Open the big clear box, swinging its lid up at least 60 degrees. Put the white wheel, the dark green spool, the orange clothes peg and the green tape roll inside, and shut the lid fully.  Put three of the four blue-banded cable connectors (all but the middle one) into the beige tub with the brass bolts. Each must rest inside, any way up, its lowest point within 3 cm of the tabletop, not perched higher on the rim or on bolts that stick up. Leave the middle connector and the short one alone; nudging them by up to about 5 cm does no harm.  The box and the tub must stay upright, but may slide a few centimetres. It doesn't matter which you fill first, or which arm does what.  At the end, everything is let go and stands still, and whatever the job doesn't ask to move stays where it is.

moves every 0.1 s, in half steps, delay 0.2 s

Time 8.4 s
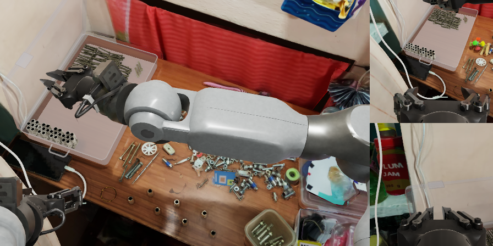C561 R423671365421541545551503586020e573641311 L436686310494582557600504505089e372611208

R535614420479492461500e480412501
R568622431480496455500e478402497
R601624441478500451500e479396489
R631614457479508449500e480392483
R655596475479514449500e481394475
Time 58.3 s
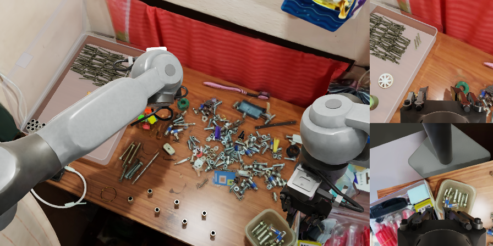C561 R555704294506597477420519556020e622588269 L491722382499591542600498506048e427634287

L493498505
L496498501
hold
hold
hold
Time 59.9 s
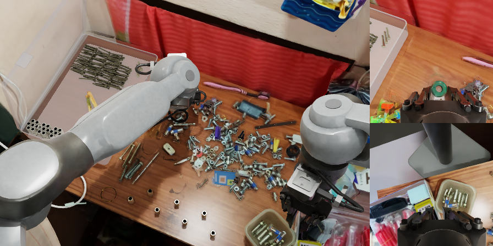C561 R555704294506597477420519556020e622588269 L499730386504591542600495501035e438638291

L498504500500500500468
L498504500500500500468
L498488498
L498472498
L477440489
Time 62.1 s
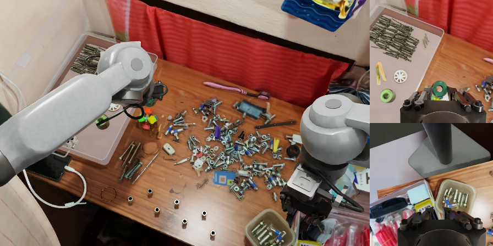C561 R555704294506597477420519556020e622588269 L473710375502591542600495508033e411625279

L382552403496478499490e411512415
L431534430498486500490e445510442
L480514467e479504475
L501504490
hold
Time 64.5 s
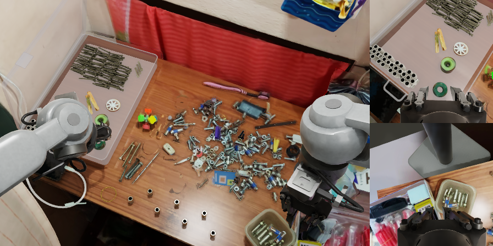C561 R555704294506597477420519556021e622588269 L442720356493591541596496526051e389627261

L486392541518518502500
L486392543520518503500
L484394544522518505500
L484394544522518505500e495448475
L482392544520518503500e499442476
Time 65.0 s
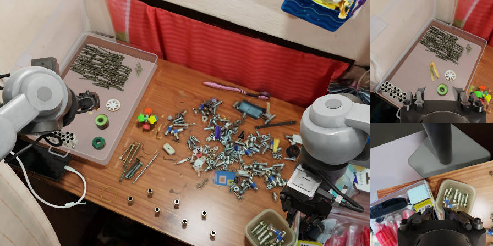C561 R555704294506597477420519556021e622588269 L440693366497584554599496511055e386618255

L474392545519518507500
L470398542518516504500
L470398542518514502500e517418476
L442408541512508504500e532402476
L422422536505502505500
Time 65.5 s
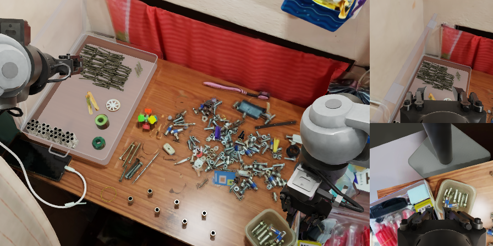C561 R555704294506597477420519556021e622588269 L437666376506573568600498493055e387606250

L426444528
L447464519e529452496
L473486508e518472498
L483494504
L496500501
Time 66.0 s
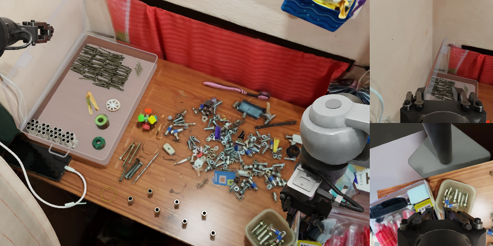C561 R555704294506597477420519556021e622588269 L425652383507571570599500490055e393589246

hold
hold
L489528505e495510505
L477582509e488532514
L473606504e484540516
L486570496e491524509
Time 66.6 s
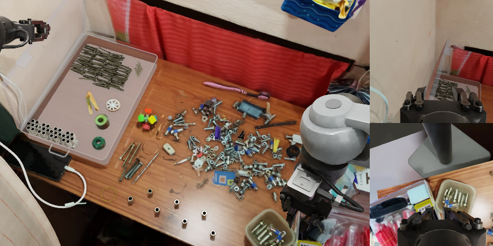C561 R555704294506597477420519556021e622588269 L423654384507570571599501490055e394589247

L500516498
hold
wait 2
L544520488499502496500e503500505
L632570451489502490500e510502517
L693616401477504489500e518504529
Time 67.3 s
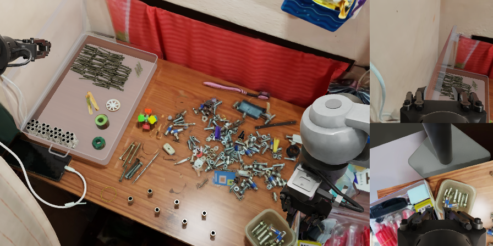C561 R555704294506597477420519556021e622588269 L421666384507571570600500491055e392593249

L674612393477506493500e517504526
L579558438488504498500e506502513
L521514483
hold
hold
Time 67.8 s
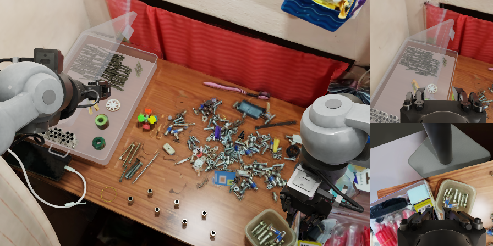C561 R555704294506597477420519556021e622588269 L451683368511578562599493490055e395593253

hold
L513544492494500497500e504514515
L540634473487502494500e510546546
L562710448477504491500e517576569
L553690439479502491500e514570556
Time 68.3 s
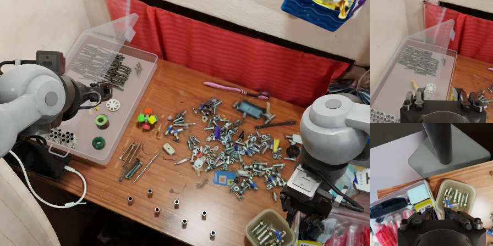C561 R555704294506597477420519556021e622588269 L453689368513578561599491491055e395595254

L525592465488500496500e507534525
L505520491
hold
hold
hold
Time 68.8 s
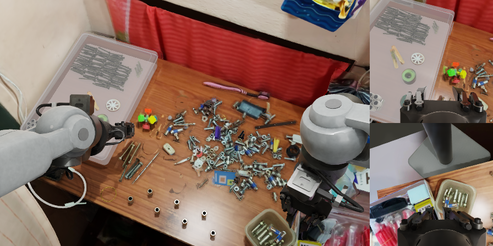C561 R555704294506597477420519556021e622588269 L461716360517584552599486491055e397606264

L500504502
L500508502
L500508500
L500508500
L500510500
L500512500
L500512500
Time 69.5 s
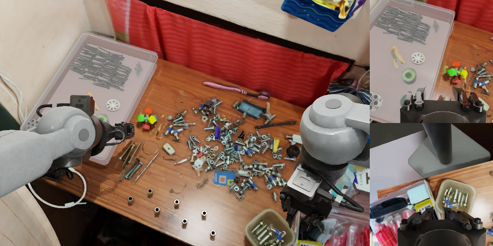C561 R555704294506597477420519556021e622588269 L461717360517584552599486491055e397606264

L500512500
L498512500
L498514498
L500500500
hold
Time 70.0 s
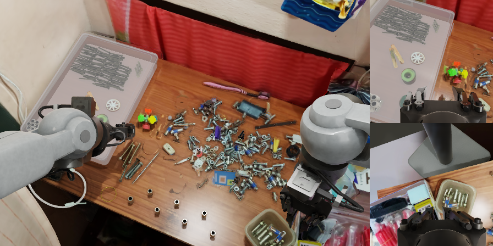C561 R555704294506597477420519556021e622588269 L461719361517583553599486491055e398607264

hold
hold
hold
R500500500500500500521 L501486492
R500500500500500500521 L502470482
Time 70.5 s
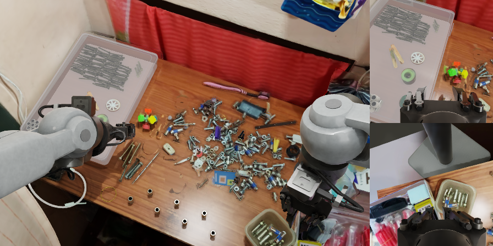C561 R555704294506597477420519556021e621588269 L461719361517583552599486491055e398607264

R500500500500500500515e485474494 L506454473
Re479468493 L510452471
R506498501 L511456475
L509466479
L506472483
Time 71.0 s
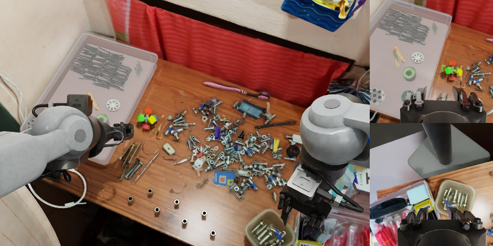C561 R554704294506597477420518556041e619585269 L461710356516584552599486491055e396602260

Re480474495 L506480489
Re477468493 L505484491
R504498501 L505486491
L505486493
L503488492
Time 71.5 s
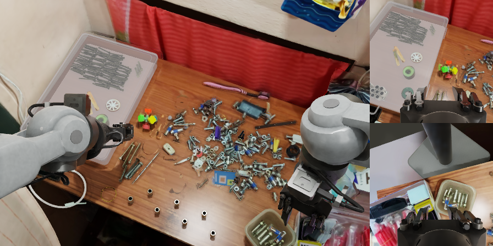C561 R555704294506597477420518556041e616581268 L462705353516584552599486491055e394599257

Re486484496 L503490492
Re484480496 L505490493
R504500501 L505490495
L503490496
L503494496
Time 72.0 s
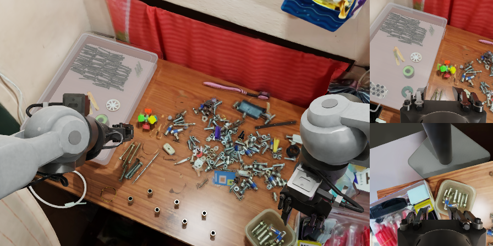C561 R554704294506597477420518556041e614578268 L463702351516584552599486491055e394598255

L502498498
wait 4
R495500503502502502500e500500500
R478500511501508504500e493498505
R457502520501518508500e484498516
R438504538500526512500e474498527
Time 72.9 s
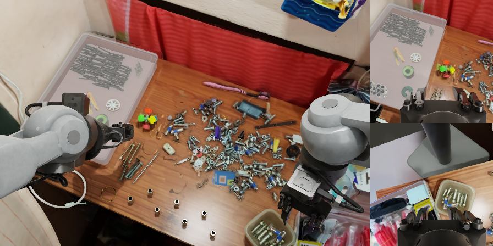C561 R553704294505597477420517558041e613578268 L463702351517584552599486491055e394598255

R422506554502534514500e467498534
R409506572504542515500e458500541
R402506585504546517500e451502546
R397508601504550517500e447506549
R400512613506554515500e442510555
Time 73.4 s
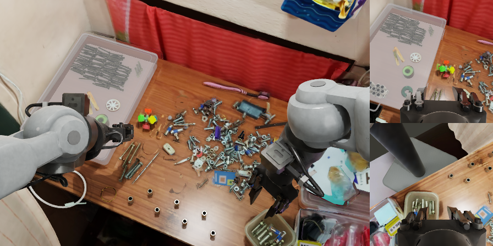C561 R534704306485597480439507579041e606578275 L463702351517584552599486491055e394598254

R403516620506554513500e438516556
R411520621505554509500e434520558
R419524620503554506500e432526557
R426530611503554505500e432530553
R438534601502552502500e434534552
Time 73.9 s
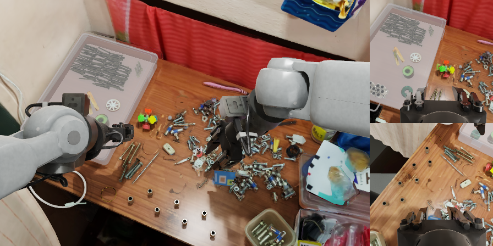C561 R509707336466594498486497599041e592581287 L463702351517584552599486491055e394598254

R446540583498546500500e435538548
R454542568496542497500e438540542
R461544551494538497500e443540537
R465542536492532497500e449538531
R473540523493528495500e456536526
